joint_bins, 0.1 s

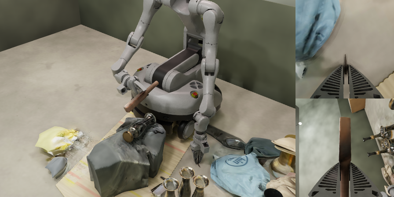R joints -31 -14 -28 -57 111 -59 24, 523 148 532, 34 92 21, -20 29 -94, 27. L joints 39 8 -33 -43 -43 46 33, 320 413 15, 2 4 -100, 88 -48 0, 13. Camera 1588 1107 1470, -62 -55 -56, -66 75 0

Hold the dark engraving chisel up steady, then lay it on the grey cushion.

128 128 128 128 128 128 128 0 128 128 128 128 128 128 128 9
